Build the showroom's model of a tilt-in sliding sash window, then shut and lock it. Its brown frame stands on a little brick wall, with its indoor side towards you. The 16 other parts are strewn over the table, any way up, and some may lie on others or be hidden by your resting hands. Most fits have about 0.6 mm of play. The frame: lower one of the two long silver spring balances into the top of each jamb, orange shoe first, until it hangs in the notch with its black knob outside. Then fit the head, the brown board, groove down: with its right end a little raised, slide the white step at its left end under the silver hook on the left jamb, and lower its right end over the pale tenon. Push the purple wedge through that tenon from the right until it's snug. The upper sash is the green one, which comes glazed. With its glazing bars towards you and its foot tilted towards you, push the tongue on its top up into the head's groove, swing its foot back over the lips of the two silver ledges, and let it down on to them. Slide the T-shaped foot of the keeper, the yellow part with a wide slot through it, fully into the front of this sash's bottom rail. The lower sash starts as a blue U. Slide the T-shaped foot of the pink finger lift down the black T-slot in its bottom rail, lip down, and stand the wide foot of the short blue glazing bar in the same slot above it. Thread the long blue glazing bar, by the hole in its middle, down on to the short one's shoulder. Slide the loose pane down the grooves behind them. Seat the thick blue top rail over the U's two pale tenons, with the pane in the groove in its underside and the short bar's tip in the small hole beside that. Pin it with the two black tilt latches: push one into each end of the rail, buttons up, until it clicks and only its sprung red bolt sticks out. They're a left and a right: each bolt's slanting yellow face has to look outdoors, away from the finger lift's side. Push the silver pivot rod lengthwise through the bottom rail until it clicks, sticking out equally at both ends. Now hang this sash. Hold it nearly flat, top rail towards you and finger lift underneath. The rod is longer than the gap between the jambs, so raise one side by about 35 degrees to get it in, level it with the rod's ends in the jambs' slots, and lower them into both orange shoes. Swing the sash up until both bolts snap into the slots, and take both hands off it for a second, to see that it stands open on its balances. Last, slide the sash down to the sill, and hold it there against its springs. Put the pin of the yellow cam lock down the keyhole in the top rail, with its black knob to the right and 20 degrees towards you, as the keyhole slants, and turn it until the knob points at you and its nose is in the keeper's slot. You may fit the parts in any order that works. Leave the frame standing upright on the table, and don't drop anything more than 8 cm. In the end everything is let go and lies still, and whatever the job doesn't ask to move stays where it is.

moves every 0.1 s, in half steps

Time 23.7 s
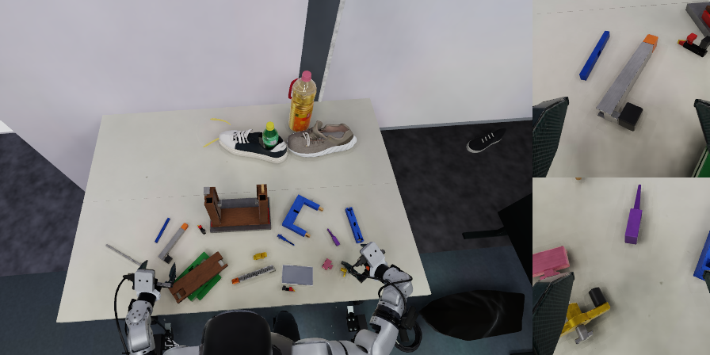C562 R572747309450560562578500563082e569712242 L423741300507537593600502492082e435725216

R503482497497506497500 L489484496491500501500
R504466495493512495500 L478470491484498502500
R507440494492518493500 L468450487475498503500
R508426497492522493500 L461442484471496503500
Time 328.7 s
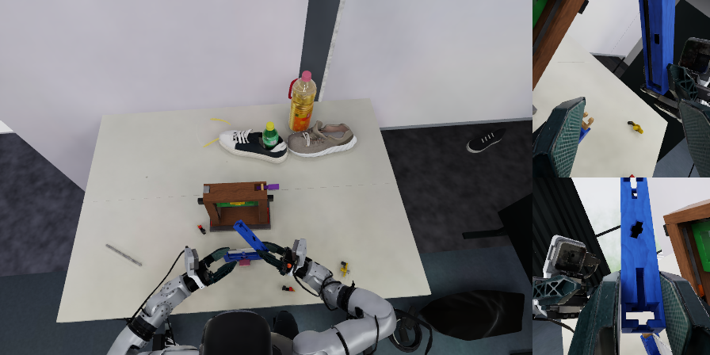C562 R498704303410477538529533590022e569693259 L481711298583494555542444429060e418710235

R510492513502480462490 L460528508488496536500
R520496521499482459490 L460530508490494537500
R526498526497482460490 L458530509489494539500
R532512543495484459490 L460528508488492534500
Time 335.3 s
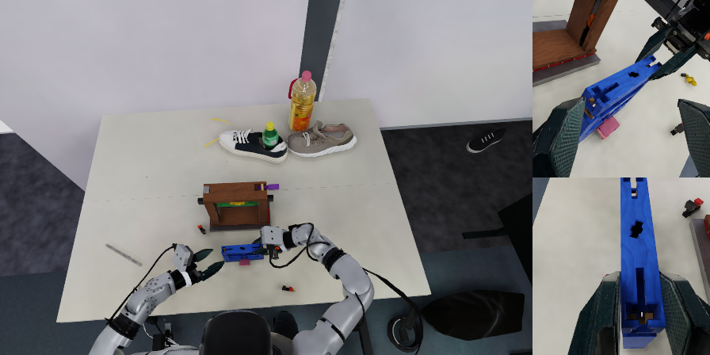C562 R493731308413548493492500600022e558692274 L470720299577528557563455437060e414699235

hold
hold
R500506500
R500510500
R500514500
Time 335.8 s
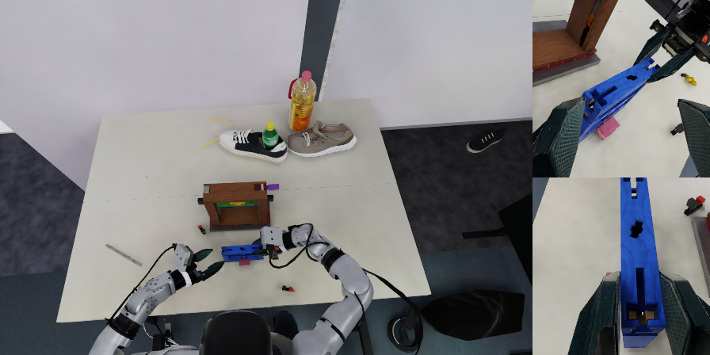C562 R493732308413548492491500600022e557692275 L470720299577528557563455437060e414699235

R500514500
R503514499501498498490
R503514499499500497490
R503510499
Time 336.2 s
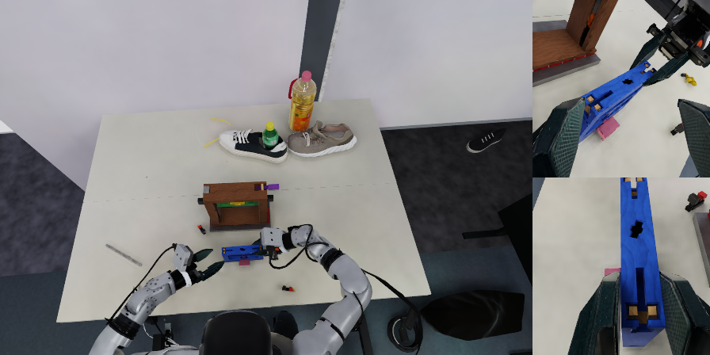C562 R493734308413549492491500600022e557694275 L470720299577528557563455437060e414699235

R503508499
R503508497
R503508497
R503508497
R503508497
R503506497
R501506496
R501506496
R503506499
R504506500
R503506499
R503506499
R503506499
R503506499
R501504498
R501504498
R501502498
R500500500500500500490
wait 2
R500500500500500500518
R500500500500500500518
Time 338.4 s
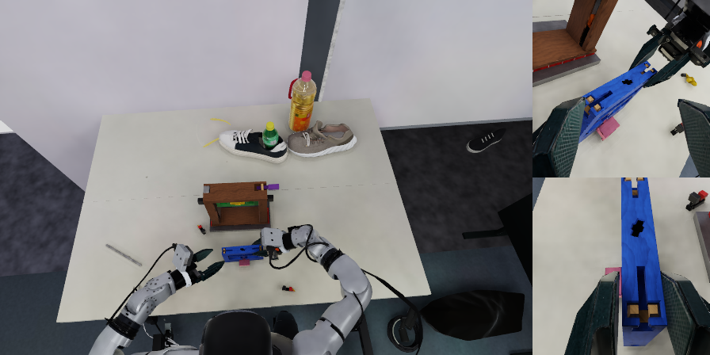C562 R493735308413549492491501600030e557694275 L470720299577528557563455437060e414699235

R500500500500500500514
R496488505
R496488505
R496490505
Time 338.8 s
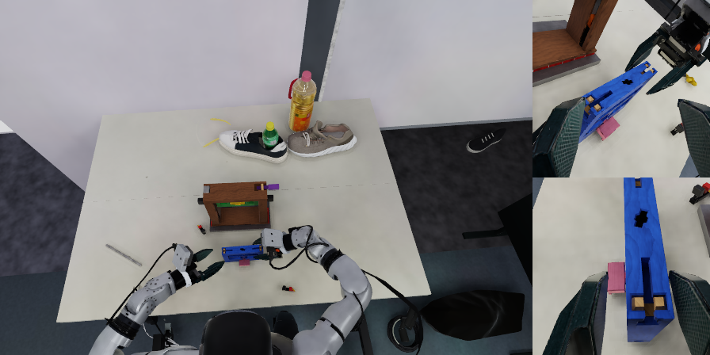C562 R493736307414550492491502600038e557694275 L470720299577528557563455437060e414699235

R496490505
R516482504
R533476505
R538476502
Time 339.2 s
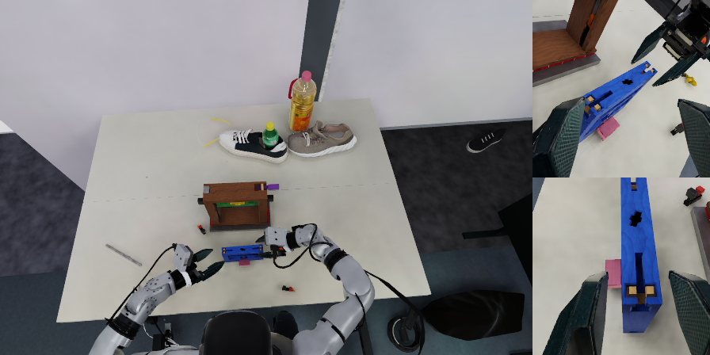C562 R497733308413549493491500600038e558692274 L470720299577528557563455437060e414699235

R523484503
R519486501
R521486502
R523486503
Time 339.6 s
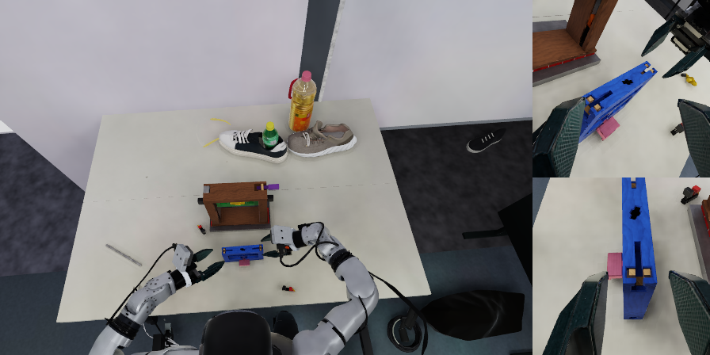C562 R500730308413549492491500600038e560691272 L470720299577528557563455437060e414699235

R518488503
R516488504
R516488504
R516490502
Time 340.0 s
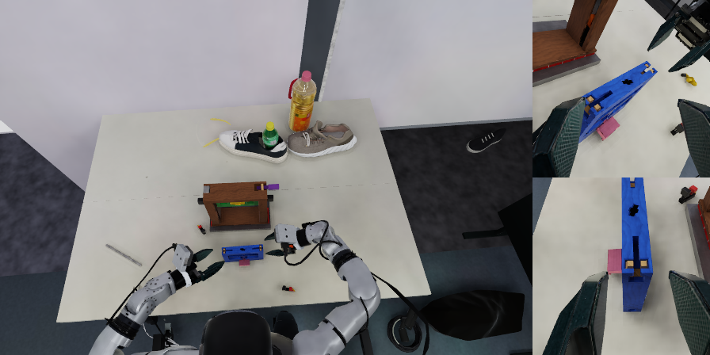C562 R503729309413549492491500600038e561690272 L470720299577528557563455437060e414699235

R514490502
R510494502
R506496502
R504498501
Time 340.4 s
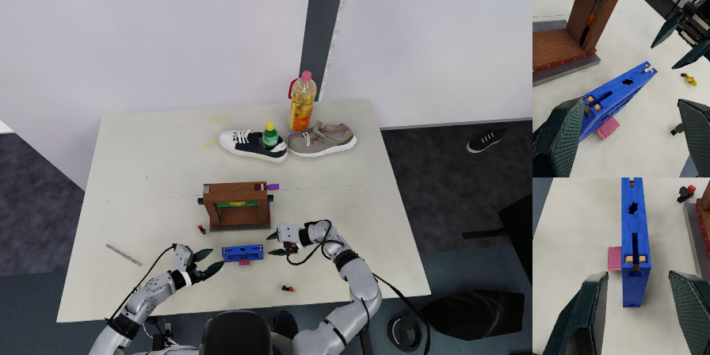C562 R504728309413549492491500600038e561690271 L470720299577528557563455437060e414699235

hold
hold
hold
hold
L496496505504498501500e500500500
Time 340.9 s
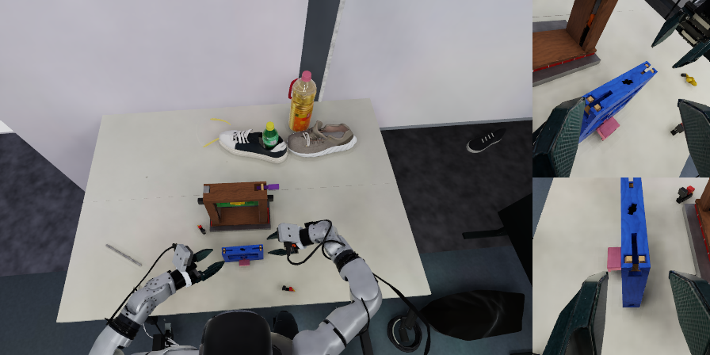C562 R505728309413549492491500600038e561690271 L470720299577528557563455437060e414700235

L487480523512492503500e501504503
L472458549525480503500e503510508
L452428576539470505500e506516513
L429398592552458506500e507522520
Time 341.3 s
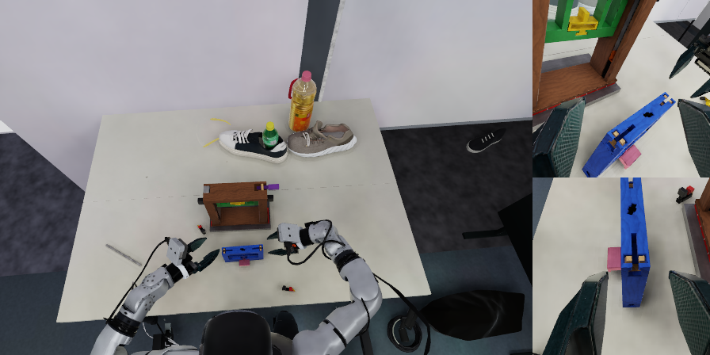C562 R505728309413549493491500600038e561690271 L465712309569519570571466439060e415702236

L401366600559444502500e509526525
L372336593566432496500e511528530
L341310574570422487500e516528536
L308298543572412475500e519528544
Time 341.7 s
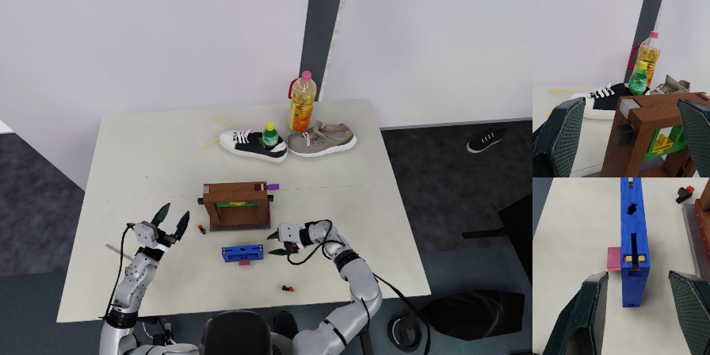C562 R505728309413549493491500600038e561690271 L443683325534484593591481463060e417707242

L277306503570404461500e523526550
L251334460565400444500e530524555
L233382423559402429500e534520561
L233450397550406412500e540514566
